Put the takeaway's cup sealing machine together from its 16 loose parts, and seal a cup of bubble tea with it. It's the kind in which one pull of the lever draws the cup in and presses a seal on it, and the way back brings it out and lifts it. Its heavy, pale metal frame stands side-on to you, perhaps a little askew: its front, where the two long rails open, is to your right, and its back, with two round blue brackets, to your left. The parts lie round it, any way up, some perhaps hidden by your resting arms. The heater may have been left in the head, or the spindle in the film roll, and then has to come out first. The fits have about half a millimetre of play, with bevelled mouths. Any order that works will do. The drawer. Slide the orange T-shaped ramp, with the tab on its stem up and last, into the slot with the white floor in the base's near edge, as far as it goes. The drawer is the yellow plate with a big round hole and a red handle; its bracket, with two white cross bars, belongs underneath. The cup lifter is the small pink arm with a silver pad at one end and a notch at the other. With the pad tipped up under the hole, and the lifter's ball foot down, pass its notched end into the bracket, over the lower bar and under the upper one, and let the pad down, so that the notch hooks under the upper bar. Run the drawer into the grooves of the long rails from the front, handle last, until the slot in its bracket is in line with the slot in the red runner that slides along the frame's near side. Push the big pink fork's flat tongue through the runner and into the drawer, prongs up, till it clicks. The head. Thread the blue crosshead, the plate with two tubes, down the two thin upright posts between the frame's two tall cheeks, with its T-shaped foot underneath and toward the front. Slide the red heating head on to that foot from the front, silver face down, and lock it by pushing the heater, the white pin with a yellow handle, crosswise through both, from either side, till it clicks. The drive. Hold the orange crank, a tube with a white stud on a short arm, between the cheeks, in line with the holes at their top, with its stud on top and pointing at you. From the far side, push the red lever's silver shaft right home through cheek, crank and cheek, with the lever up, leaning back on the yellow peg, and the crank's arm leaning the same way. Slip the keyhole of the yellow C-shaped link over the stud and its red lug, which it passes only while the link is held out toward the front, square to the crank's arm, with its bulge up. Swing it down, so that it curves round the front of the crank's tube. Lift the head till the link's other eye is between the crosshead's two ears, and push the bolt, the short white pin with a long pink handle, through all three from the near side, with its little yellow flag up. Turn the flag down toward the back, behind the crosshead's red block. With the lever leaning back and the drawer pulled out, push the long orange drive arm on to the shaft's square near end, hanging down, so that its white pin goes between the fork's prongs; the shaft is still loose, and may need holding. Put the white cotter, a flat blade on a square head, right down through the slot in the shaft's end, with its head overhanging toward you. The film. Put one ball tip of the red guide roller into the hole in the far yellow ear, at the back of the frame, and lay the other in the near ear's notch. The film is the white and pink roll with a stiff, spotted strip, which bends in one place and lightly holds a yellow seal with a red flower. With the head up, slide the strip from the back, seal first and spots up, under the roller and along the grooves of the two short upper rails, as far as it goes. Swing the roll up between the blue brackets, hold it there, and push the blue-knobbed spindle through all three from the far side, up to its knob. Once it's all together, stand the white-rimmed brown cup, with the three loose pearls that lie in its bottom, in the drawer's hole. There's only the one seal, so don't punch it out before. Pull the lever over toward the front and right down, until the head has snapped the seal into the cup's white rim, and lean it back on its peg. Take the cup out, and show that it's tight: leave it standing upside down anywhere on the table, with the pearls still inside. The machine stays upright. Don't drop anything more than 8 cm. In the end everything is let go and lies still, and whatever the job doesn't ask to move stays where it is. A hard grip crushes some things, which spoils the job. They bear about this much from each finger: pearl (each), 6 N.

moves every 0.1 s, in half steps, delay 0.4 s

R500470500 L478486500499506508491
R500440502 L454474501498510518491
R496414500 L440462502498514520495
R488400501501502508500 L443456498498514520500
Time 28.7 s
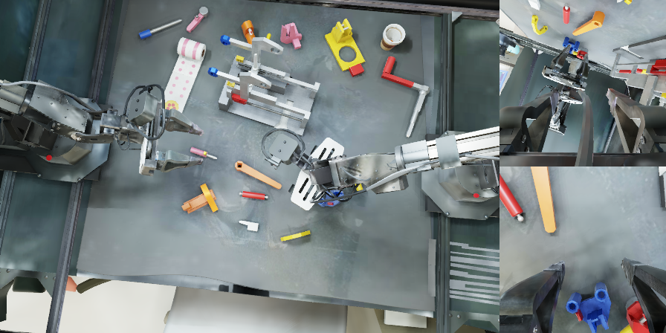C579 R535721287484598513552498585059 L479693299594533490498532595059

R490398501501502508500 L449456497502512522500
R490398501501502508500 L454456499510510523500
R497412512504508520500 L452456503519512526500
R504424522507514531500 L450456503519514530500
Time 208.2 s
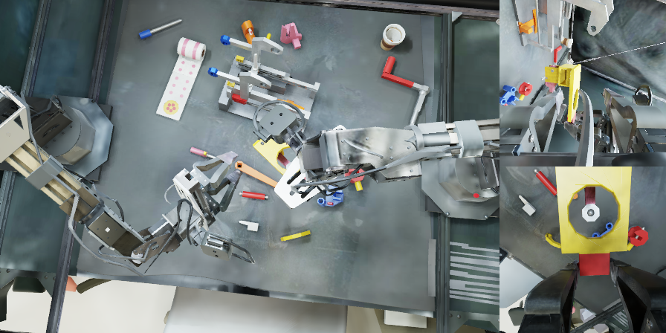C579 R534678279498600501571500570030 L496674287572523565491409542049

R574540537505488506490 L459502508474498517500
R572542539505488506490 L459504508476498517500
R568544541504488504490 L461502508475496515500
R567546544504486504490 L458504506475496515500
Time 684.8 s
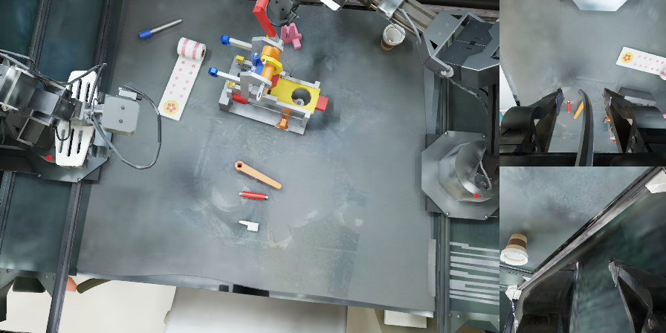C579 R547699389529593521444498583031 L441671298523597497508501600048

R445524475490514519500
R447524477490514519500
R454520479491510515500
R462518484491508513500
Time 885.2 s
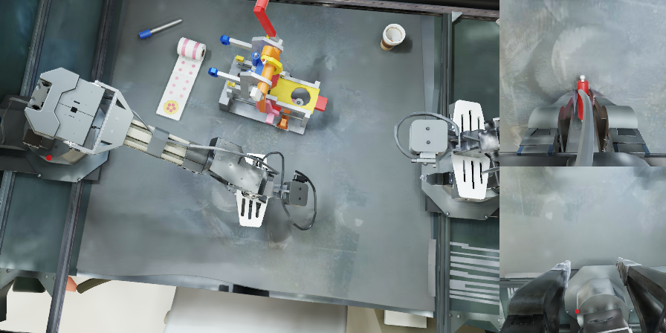C579 R581671286474597500507502600048 L500726277493600498504502600012

R500510500 L437484474496476517490
R500510500 L445484475495480515490
R500510500 L440484486497482514490
R500508500 L429482493499480514490
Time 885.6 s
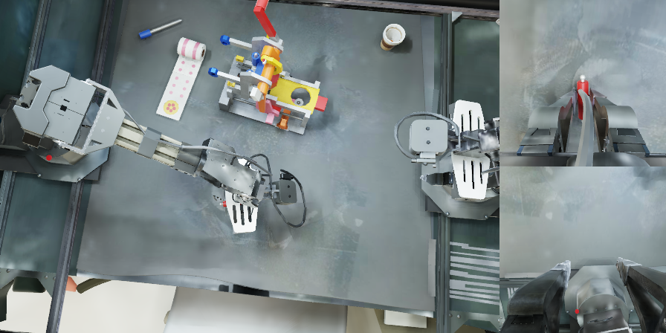C579 R581671286474597500507502600048 L491725272483598492487506599012

R500508500 L425478495500478516490
R500508500 L424480506502480516490
R500510500 L423482518506482516490
R500508500 L422484524506482516490
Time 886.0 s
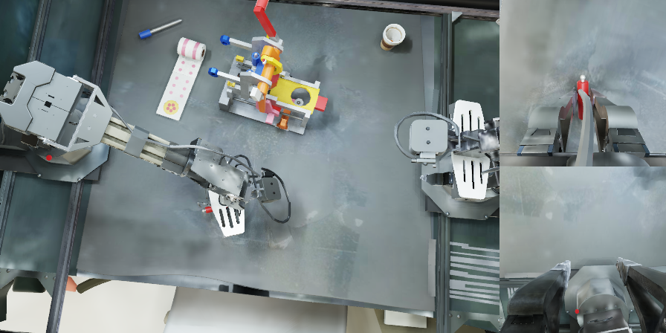C579 R581671286474597500507502600048 L479722269475596488472505596012

R500508500 L445488518503488512490
R500510500 L446490522505486512490
R500508500 L437494528505482514490
R500508500 L427492533508478515490
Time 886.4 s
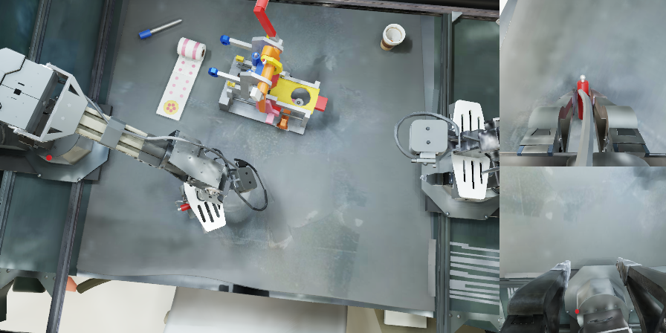C579 R581671286474597500507502600048 L466719272467594487460499592012

R500510500 L450496525505484512490
R500510500 L454496525503478512490
R500508500 L450498527502468516490
R473502513504504496500 L458498526502466516490
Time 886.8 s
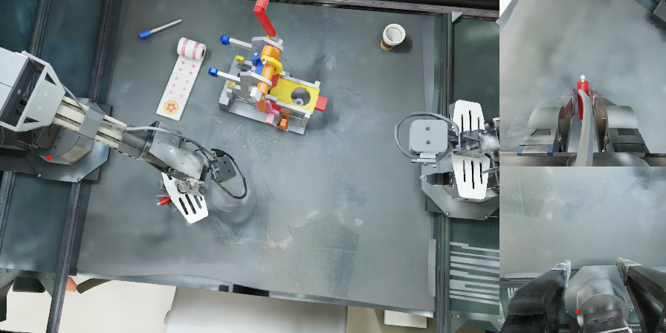C579 R581671286474597500507502600048 L455717276462591486451493587012

R446494526510506497500 L472500519500468516490
R427488533512508499500 L481500514499470514490
R446490526508506499500 L487502509499480510490
R444490528508506499500 L491502507499480508490
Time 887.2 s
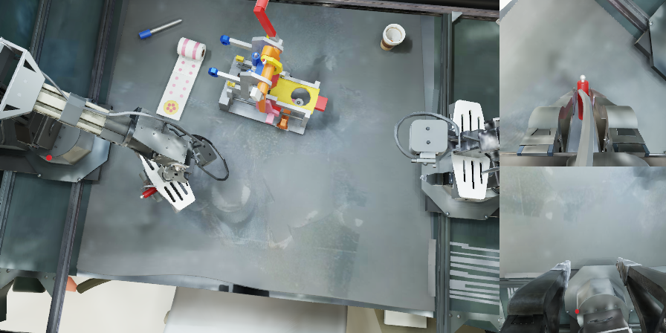C579 R581672286475597500507502600048 L447716280458589481439488578012

R433488533510506501500 L490502505497478510490
R421486538514506501500 L491502507497472512490
R444490528510506501500 L495502507499480510490
R444492528510506501500 L495500507499480510490
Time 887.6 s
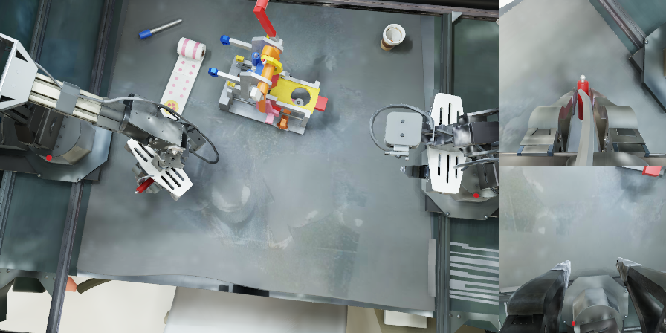C579 R571670290475597506511496599048 L444715281456586474429485569012

R435490533510508501500 L492500505497478510490
R424490540512510501500 L495500507495472513490
R447494529508508501500 L496502504497480510490
R445494530508506501500 L496500502497480510490
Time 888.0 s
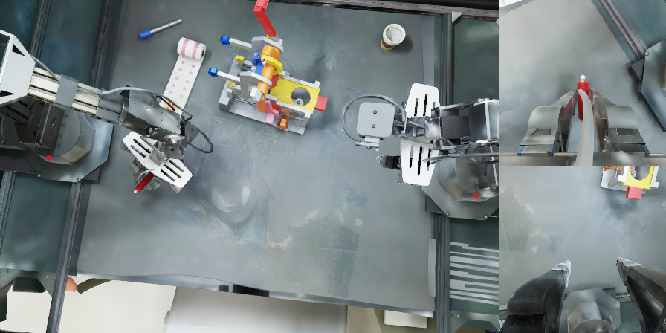C579 R560668295475596513514490599048 L443715282456584467421482559012

R435492535510508501500 L496500502497476512490
R424492540512510503500 L498500504497472512490
R447494529508508503500 L498502504497480510490
R445494530510506501500 L498500502497480510490
